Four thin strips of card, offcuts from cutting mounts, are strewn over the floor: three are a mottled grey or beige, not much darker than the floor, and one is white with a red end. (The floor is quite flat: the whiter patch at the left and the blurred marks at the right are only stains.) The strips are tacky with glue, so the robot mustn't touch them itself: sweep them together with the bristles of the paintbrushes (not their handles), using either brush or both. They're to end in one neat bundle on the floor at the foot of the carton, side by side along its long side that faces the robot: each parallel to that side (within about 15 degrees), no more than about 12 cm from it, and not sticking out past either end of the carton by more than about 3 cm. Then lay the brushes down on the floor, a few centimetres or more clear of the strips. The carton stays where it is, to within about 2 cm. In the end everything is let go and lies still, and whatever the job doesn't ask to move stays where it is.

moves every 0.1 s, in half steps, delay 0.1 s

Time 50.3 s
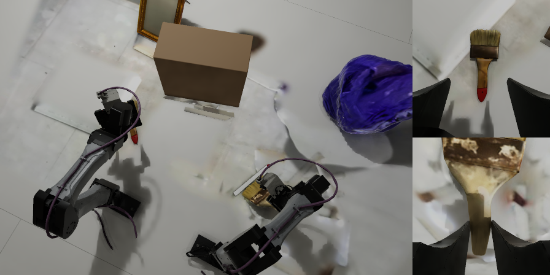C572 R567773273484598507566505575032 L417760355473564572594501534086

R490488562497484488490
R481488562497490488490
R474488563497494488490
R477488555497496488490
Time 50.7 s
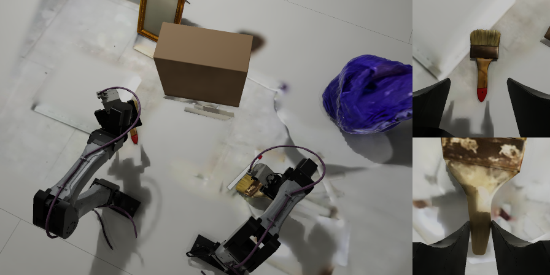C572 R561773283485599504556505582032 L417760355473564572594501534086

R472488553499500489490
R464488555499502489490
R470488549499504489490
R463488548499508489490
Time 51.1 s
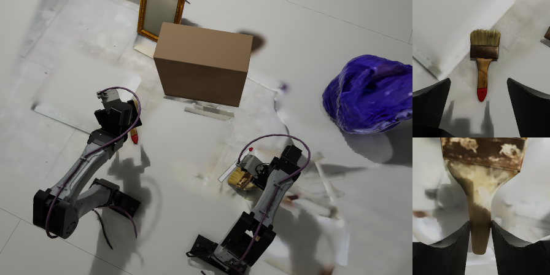C572 R554773292486599503553505585032 L417760355473564572594501534086

R458488551499512489490
R464486546501510488490
R459488544502516490490
R452486545502520490490
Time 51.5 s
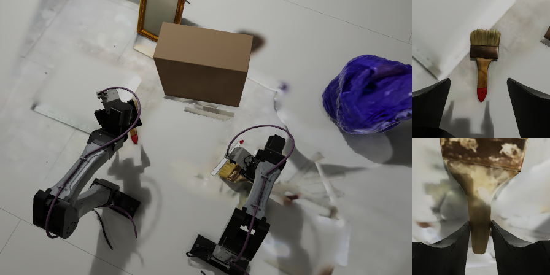C572 R545773298488599503554505584032 L417760355473564572594501534086

R457488540500520491490
R451488541500526491490
R445488542502532490490
R452486538503528492490
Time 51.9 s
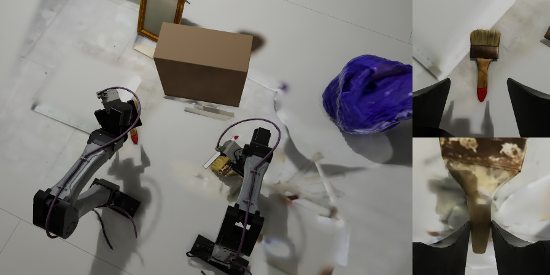C572 R536774303489599502560505580032 L417760355473564572594501534086

R446486535503534492490
R440486537503540492490
R455486532505534491490
R453488531506538493490
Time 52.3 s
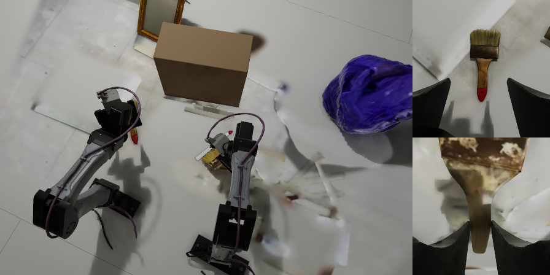C572 R525774307490599503569505572032 L417760355473564572594501534086

R449486533504544494490
R436486537504550494490
R430488540504554494490
R431488541504558494490
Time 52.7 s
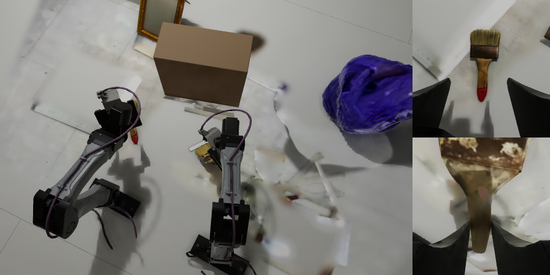C572 R516774310491600504581505559032 L417760355473564572594501534086

R432488543504560494490
R432488548504562494490
R431488550502562495490
R434488558502564495490
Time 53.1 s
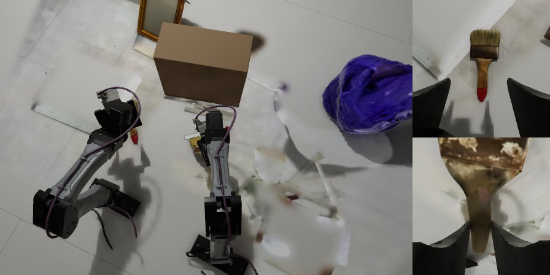C572 R504774315493600505593505537032 L417760355473564572594501534086

R435488564502564495490
R456490552504550494490
R461490558504546494490
R464490568502548495490
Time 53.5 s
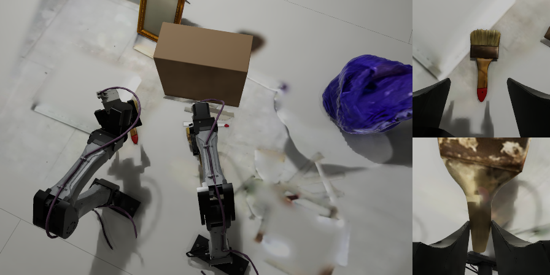C572 R494774323493600505599506512032 L417760355473564572594501534086

R473492559504538494490
R480494551504530494490
R486490546504524494490
R487456519518518496490
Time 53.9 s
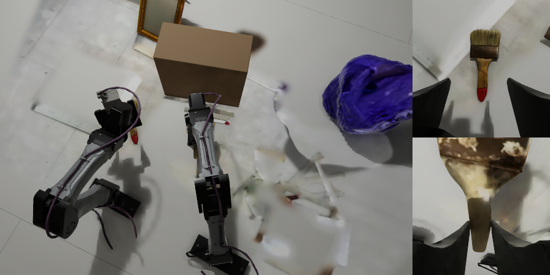C572 R489774331494600504600506495032 L417760355473564572594501534086

R487422491535512499490
R484422461543504493490
R482424442548500489490
R483462435543500484490
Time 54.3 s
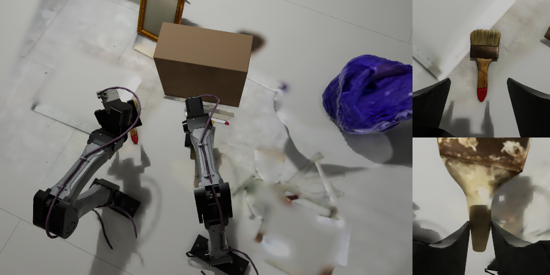C572 R486769328493598517599509492032 L417760355473564572594501534086

R492502431534502484490
R503516445524506484490
R511518457517508485490
R510512475519508489490
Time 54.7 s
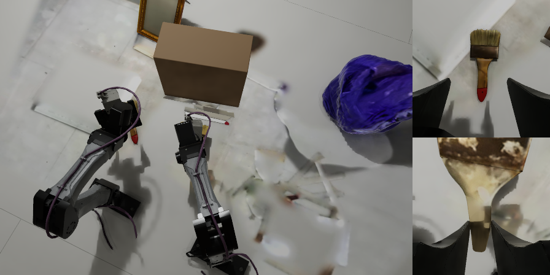C572 R483771317496595532600506497032 L417760355473564572594501534086

R511508481517508490490
R508504485515506490490
R509498491514506491490
R506494495514506493490
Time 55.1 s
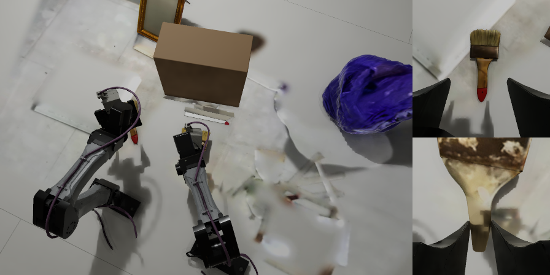C572 R484777312498594535600503496032 L417760355473564572594501534086

R506490499514506493490
R505488497514506493490
R506488499514506493490
R506490499514506493490
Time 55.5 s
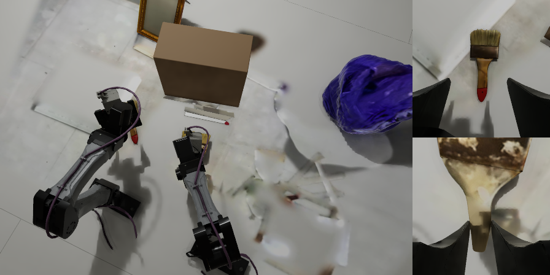C572 R484779310499593536600502496032 L417760355473564572594501534086

R505486502513506494490
R504482505513506494490
R502478510514506496490
R503476512514506496490
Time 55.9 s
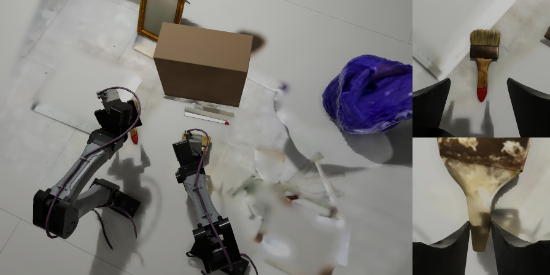C572 R484781308500593537600501496032 L417760355473564572594501534086

R505476511512504497490
R505476511512504497490
R505476511512504497490
R505476511512504497490
R505476511512504497490
R503476512512504497490
R504480509511504495490
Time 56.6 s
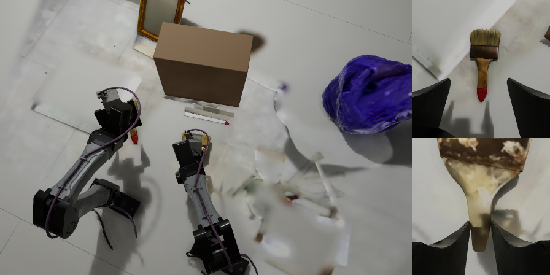C572 R484780309500592538600501496032 L417760355473564572594501534086

R503488505506504495490
R502494504505504496490
R502494504
R500494504
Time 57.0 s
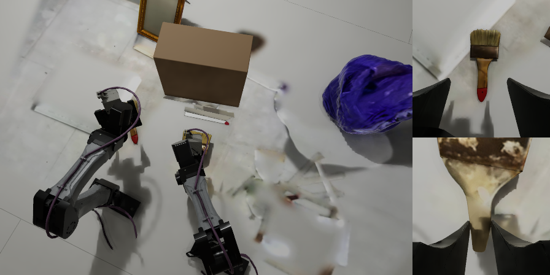C572 R484779309502591540600500495032 L417760355473564572594501534086

R500494504
R499494503
R500494504
R500494504
R500494504
R500494504
R500494504
R503498474513500500490
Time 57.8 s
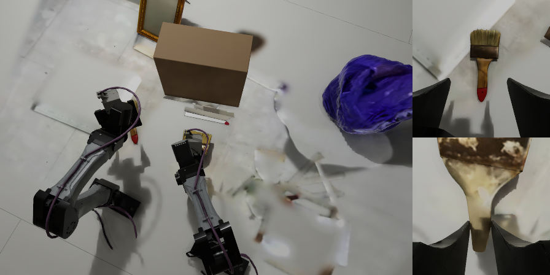C572 R484779309502591541600500495032 L417760355473564572594501534086

R506500451522498500490
R509500440520498500490
R508518465510500498490
R508534485500502496490
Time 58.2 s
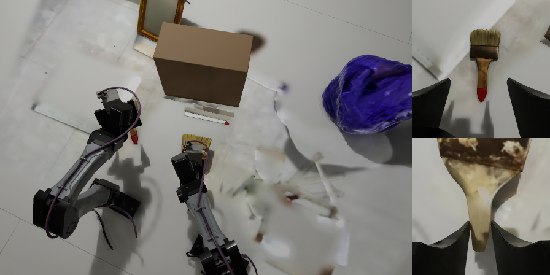C572 R484778303500586551600502496032 L417760355473564572594501534086

R508544489493502494490
R506544490490502494490
R505542491491502495490
R505538491491500495490
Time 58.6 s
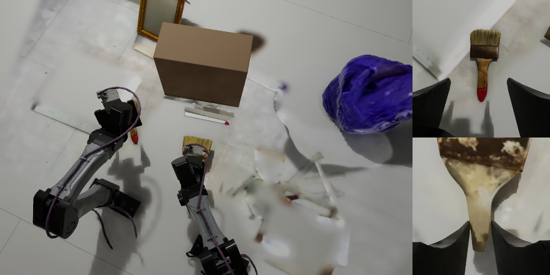C572 R485782302502586551600501496032 L417760355473564572594501534086

R505532491491500495490
R505532491492500497490
R503534492494500496490
R505534491494500496490
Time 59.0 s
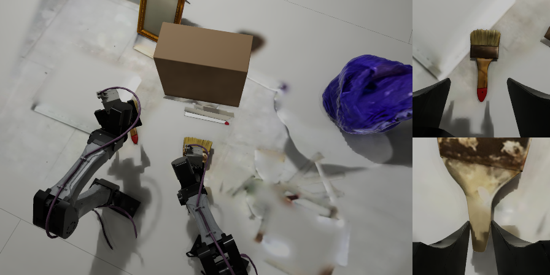C572 R485785302502586551600500495032 L417760355473564572594501534086

R505530491492500497490
R505524491492500497490
R504518494494500496490
R504518494494500496490
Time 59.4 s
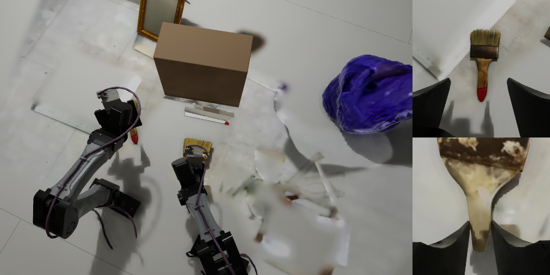C572 R485787302502587550600500496032 L417760355473564572594501534086

R504518494495500498490
R504516494
R504516494495500498490
R503516492494500496490
R503516492494500496490
R503516492494500496490
R506516493495500498490
R506516493495500498490
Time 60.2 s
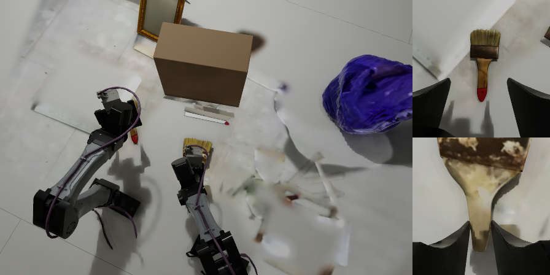C572 R485787302503587550600500496032 L417760355473564572594501534086

R504514494
R504512494
R504512494
R504512494
R504512494
R503512496
R503510496
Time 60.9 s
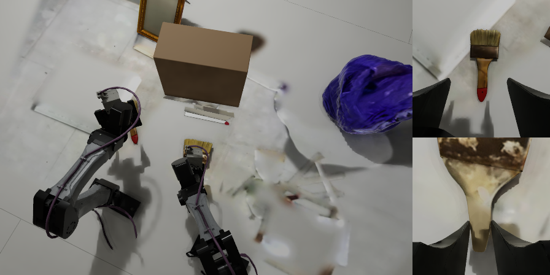C572 R485788301503587549600499496032 L417760355473564572594501534086

R502506499
hold
hold
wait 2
R500502500499500498530
